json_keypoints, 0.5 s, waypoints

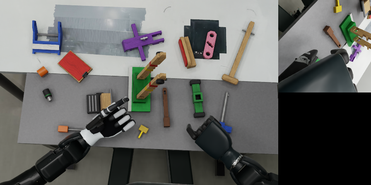R 307 -130 81, 45 46 -77, 47 60 64, 28, tips -11 71 197, -5 116 195, -15 81 136, -37 91 130, -58 103 126. L 357 77 196, 43 -32 84, 57 -63 -53, 30, tips 17 57 192, 26 140 188, 33 95 136, 54 101 128, 77 112 122. Camera 129 26 1140, 26 1 -96, 3 -100 0
{"right": {"points": [252.6, -185.0, 172.8, 295.7, -144.6, 65.7, 318.2, -115.9, 96.1], "thumb": [-11.2, 70.7, 196.6], "index": [-4.9, 115.8, 195.0], "middle": [-15.0, 80.9, 136.0], "ring": [-36.7, 90.7, 129.6], "little": [-57.8, 103.0, 125.8]}, "left": {"points": [305.4, 115.2, 94.7, 371.4, 61.3, 182.8, 343.3, 92.6, 209.1], "thumb": [17.2, 56.8, 192.2], "index": [26.4, 139.6, 187.5], "middle": [32.6, 94.6, 135.6], "ring": [54.4, 101.1, 127.6], "little": [76.6, 111.8, 121.9]}}

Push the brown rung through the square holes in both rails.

{"right": {"points": [218.3, -92.8, 153.8, 288.2, -101.4, 52.8, 292.0, -47.7, 66.0], "thumb": [-11.2, 70.8, 196.5], "index": [-4.9, 115.7, 195.0]}, "left": {"points": [336.9, 228.4, 101.7, 381.9, 139.6, 174.5, 330.8, 150.2, 196.8], "thumb": [17.3, 57.6, 192.5], "index": [26.5, 139.1, 187.4]}}
